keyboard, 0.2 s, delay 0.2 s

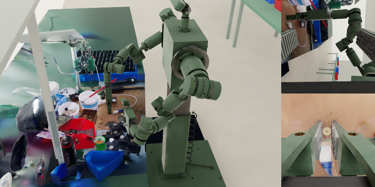R -209 1272 1647, 0 100 0, -16 0 99, 12. L -97 1012 1349, -28 16 95, 1 -99 17, 83. Base. Head 0 55. Camera 1288, 0 56 83, 100 0 0

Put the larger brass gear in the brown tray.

R> a1 r17 w2 x5 L> z2
